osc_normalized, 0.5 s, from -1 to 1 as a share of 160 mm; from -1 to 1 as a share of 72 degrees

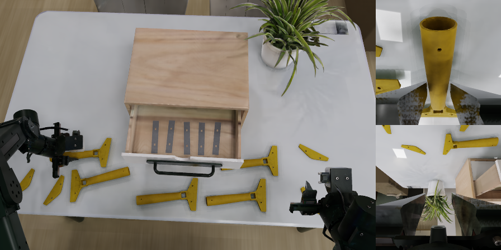R 311 -318 233, 75 0 -66, 0 100 1, 44. L 451 357 20, 9 -40 -91, 99 12 4, 30. Camera 154 -14 969, 39 1 -92, 1 -100 -1

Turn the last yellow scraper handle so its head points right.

[0.000, 0.000, 0.000, 0.000, 0.000, 0.000, -0.04, -0.012, 0.000, 0.180, 0.008, 0.002, 0.003, -0.05]
